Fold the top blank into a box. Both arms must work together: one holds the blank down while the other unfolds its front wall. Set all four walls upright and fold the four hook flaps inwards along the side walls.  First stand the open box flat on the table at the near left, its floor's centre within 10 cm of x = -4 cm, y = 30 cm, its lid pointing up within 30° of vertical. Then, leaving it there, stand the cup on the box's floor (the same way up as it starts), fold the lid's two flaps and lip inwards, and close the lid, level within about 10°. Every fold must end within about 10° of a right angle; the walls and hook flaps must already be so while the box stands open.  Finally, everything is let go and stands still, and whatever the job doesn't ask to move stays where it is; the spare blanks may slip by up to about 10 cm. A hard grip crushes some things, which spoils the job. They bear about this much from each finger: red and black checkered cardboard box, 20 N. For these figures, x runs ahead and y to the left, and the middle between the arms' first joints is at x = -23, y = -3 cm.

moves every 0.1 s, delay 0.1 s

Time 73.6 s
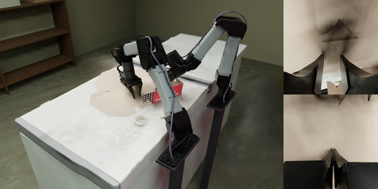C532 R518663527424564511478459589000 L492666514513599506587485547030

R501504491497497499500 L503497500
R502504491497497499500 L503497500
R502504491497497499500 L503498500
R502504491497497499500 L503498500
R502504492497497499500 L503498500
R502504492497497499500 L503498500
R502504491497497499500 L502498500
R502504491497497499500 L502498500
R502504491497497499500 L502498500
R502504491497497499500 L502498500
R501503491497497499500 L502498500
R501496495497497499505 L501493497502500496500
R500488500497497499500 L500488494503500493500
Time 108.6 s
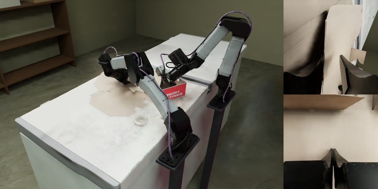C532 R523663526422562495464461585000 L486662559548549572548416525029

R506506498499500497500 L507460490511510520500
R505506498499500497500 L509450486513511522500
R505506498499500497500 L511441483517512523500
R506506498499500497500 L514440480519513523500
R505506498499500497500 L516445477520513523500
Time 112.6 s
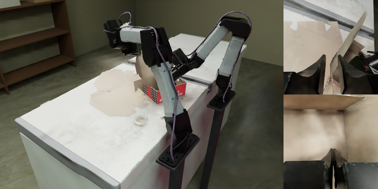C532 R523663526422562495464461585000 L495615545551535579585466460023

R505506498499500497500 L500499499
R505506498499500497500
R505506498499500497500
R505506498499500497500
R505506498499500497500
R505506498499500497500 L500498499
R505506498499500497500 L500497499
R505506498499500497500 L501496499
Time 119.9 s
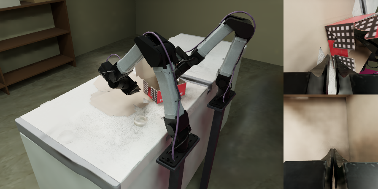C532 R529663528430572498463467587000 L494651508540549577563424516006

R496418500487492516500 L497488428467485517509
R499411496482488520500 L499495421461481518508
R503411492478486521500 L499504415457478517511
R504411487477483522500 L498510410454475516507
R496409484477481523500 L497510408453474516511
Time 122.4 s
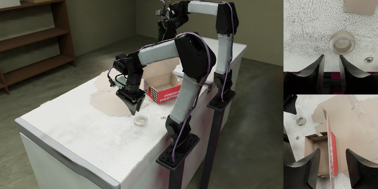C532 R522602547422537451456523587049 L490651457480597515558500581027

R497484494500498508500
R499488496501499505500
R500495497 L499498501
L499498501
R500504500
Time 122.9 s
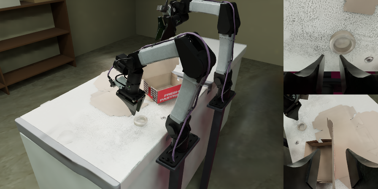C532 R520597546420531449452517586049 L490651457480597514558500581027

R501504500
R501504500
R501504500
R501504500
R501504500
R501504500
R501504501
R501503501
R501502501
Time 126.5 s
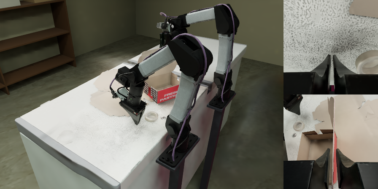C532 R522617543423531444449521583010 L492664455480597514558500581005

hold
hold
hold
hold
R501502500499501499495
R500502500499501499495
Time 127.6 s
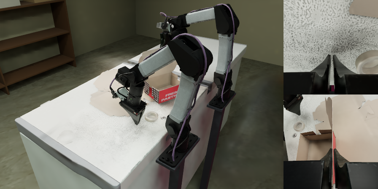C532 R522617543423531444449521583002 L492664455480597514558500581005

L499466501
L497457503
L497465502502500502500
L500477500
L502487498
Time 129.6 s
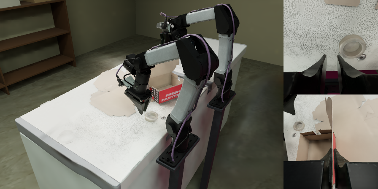C532 R522618543423531445449521583002 L500654462481597516562499578023

L510512503499494501500
L499517499500494502500
L497525498500496502500
L498530497499498502500
L498531498
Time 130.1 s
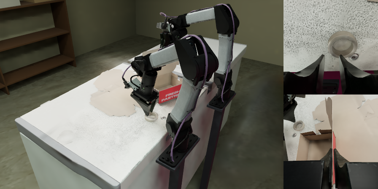C532 R522618543423531445449521583002 L505658463482597515560499580027

L497524500499499502495
L496517500499499502495
L496512499499499502490
L497511498499499501492
L498511497498499501495
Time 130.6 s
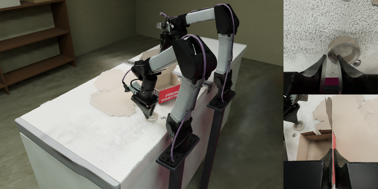C532 R522618543423531445449521583002 L505662464480597516559499581018

L499511496
L500510496
L500506497
L499503499500499500495
L499501500500499500495
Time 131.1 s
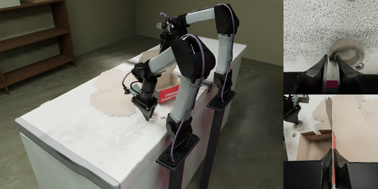C532 R522618543423531445449521583002 L505664463480597514559501581015

L500501499500500500493
L502501499500500500495
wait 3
L501489499
L501478499
L501467499
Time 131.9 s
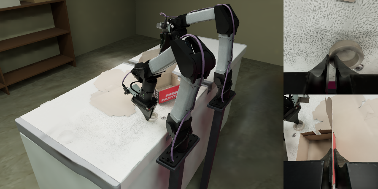C532 R522618543423531445449521583002 L505664463479597514558501581009

L499457501
L498463503
L500476499
L503487496
L502490497
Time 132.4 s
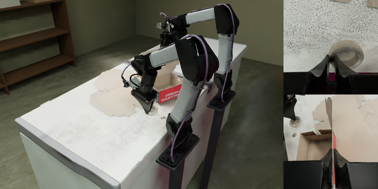C532 R522618543423531445449521583002 L504656464479597515558500582009

L501489500
L500489501
L499490502
L498492502
L499496501
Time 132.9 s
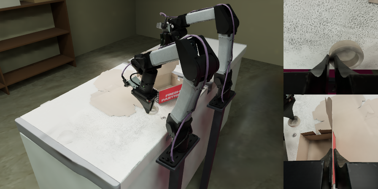C532 R522618543423531445449521583002 L504654463479597514558500582009

hold
hold
hold
hold
R504489496496501497500 L482491485500491500500
R508478492493501494500 L465482470500482500500
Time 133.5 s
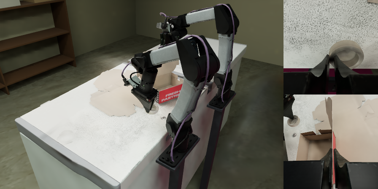C532 R522618543423531445449521583002 L504653463479597514557500582009

R501467496495502496500 L452475457500475500500
R493459500498503499500 L452473454500476499500
R479465493500503502500 L456476453499477498500
R469471484501503503500 L458478453499478496500
R461477465501500504500 L462483451499478495500
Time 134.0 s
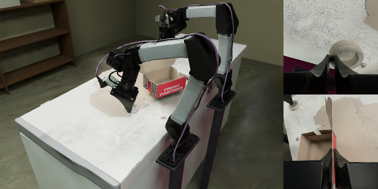C532 R519609543423532445451523584002 L482641445470595506520501598009

R460477454502499506500 L464486449500477494500
R462479447501497506500 L471490445501477494500
R464481446501497505500 L474492443501477494500
R465483447501497505500 L480496438502476494500
R466485446501497504500 L483497435503476495500
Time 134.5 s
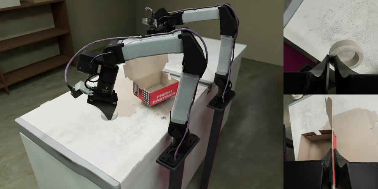C532 R504607521429533437442524578002 L466633420471595492480502598009

R466487447500496504500 L485499432503475496500
R465490448500496503500 L485499432503476496500
R462492450500496503500 L484500433504476497500
R460489450500496504500 L483501432504475497500
R460484450500495505500 L483502431504474497500
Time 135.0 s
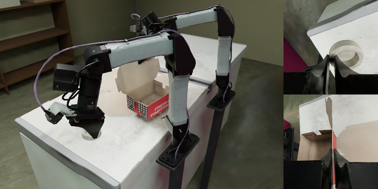C532 R493610496440535428433526569002 L458628388477596482444502583009

R460483449499495505500 L483502431504472497500
R461485449499495504500 L490506457505481497500
R463487448499495503500 L497510483505490496500
R464488448499495502500 L504512502505496495500
R465490448499495500500 L501511506504499496500
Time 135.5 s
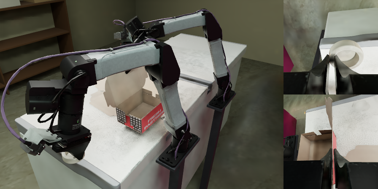C532 R479610473450536421424526559002 L453626366482596478423500564009

R465489450499496501500 L498511504503499497500
R465489451498497502500 L497511504503500498500
R464484455497499507500 L497510503502500498500
R463479458495500512500 L498508503
R468480463494502514500 L499505502
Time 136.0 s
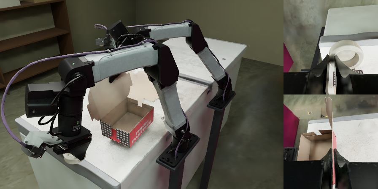C532 R465610452458534416417523551002 L454628367484597479423501563009

R471481466493502515500 L499503501
R480495474495502510500 L500503500
R487505482497502504500 L500503501
R491507490499502500500 L501503501
R491508495500502499500 L501503501
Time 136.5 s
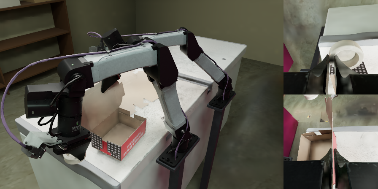C532 R460614441458531414415520549002 L453628368484597480423501563009

R490504497499503501500 L501503501
R490499497498503504500 L501502501
R493495497498502504514
R495496497498502503513
R495495498498502503525
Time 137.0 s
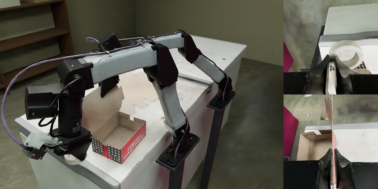C532 R459619441459532415416522549014 L454629368485597480423501563009

R495495498498502503515
R495493497498502503509
R495492497498502504500
R495492497498502504500
R495492498498502503500
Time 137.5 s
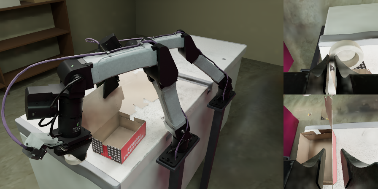C532 R459620441459532415416522549029 L454629368485597480423501563009

R496490498499502503500
R497489499499502503500
R498491499499501503500
R499492500
R500494500
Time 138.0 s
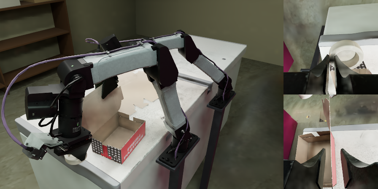C532 R457619440457531415416521550029 L454629368485597480423501563009

R501495501
R502496501
R502496501
R502496501
R501494501
R501493501
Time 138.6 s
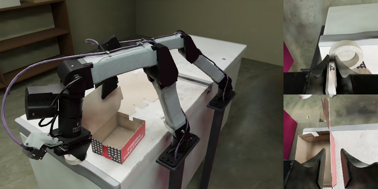C532 R457620440457531415416521550029 L454629368485597480423501563009

R501493500
R501494500
R501497500
R500499500
hold
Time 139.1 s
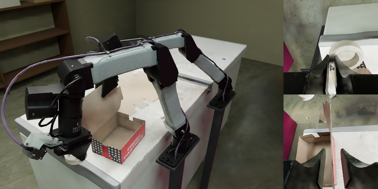C532 R457618440456530415416521550029 L454629368485597480423501563009

hold
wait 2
R500490502499498503511
R500478505498496507511
R500466507496495511516
R501455506494493516510
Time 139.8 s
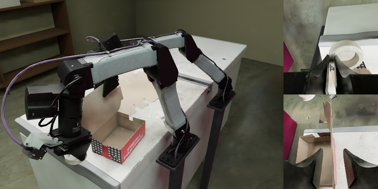C532 R458617440457529415416520550041 L454629368485597480423501563009

R498446508493494519507
R495442510493496521500
R495456508495497516500 L511500518500498500500
R497470505496497511500 L523500537500497500500
R498481503497498507500 L532497551500495501500
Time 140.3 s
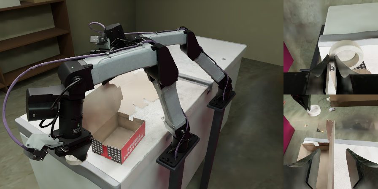C532 R457603441457517412411509545049 L455631371487598482423502563009

R499488503498498504500 L532486551497493504500
R499490504499499503500 L526486544496492506500
R499491504499499503500 L525495540496491504500
R499493504 L522506538497492502500
R499496504 L520512538497492502500
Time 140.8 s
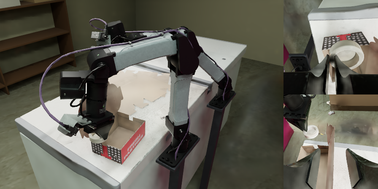C532 R457600441457514411410506544049 L468631394487598483421501562009

R499498502 L516516536496493503500
L513517534496493504500
L510518531496493504500
L508518530497493504500
L503510517497494504500
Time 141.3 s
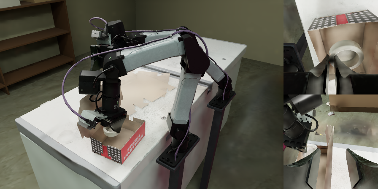C532 R456599442457513411410505544049 L476641412490598482421503561009

L499501504497494505500
L496494495497494505500
L498494493496495504500
L500494493497496503500
L501494493497497502500
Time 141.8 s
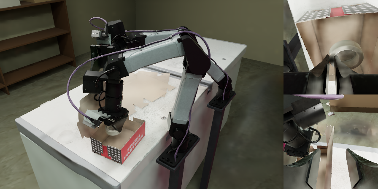C532 R456599442457513411410505544049 L476644416488598481419501558009

L501495494497498502500
L501497496
L501499498
hold
hold
